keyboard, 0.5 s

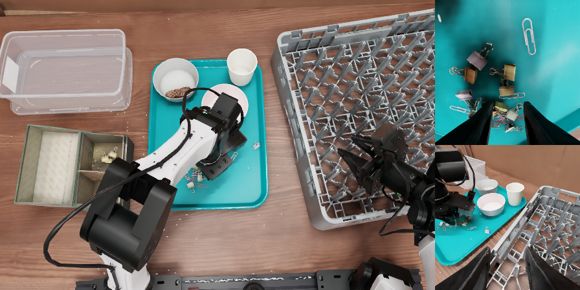R 260 702 219, -62 40 67, 74 1 67, 39. L -30 868 224, -1 100 -3, 66 -2 -76, 35. Camera 906, -1 95 30, 100 1 0

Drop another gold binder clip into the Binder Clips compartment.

L> a1 f16 w2
